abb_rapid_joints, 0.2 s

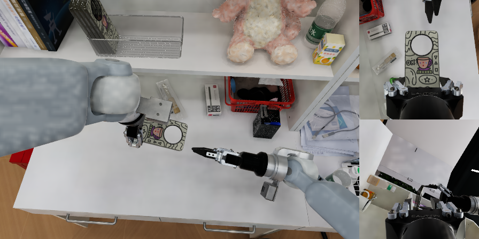R joints -19 35 -49 83 -75 22 60, 446 -41 250, 9 99 13, -47 -7 88, 43. L joints -81 -78 124 -107 -78 22 31, 485 103 287, 26 -3 -96, -95 14 -27, 80. Camera 170 -18 922, 48 4 -88, 8 -100 0
T_ROB_R: MoveAbsJ [-19.4,35.2,-48.8,83.0,-74.9,22.5,60.5], vmax, fine, tool0;
T_ROB_R: g_MoveTo 43.2;
T_ROB_L: MoveAbsJ [-80.8,-77.6,124.3,-106.9,-78.4,21.8,31.0], vmax, fine, tool0;
T_ROB_L: g_MoveTo 79.8;

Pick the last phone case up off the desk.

T_ROB_R: g_MoveTo 41.7;
T_ROB_L: MoveAbsJ [-80.4,-77.2,123.6,-106.6,-55.8,8.3,38.0], vmax, fine, tool0;
T_ROB_L: g_MoveTo 67.7;
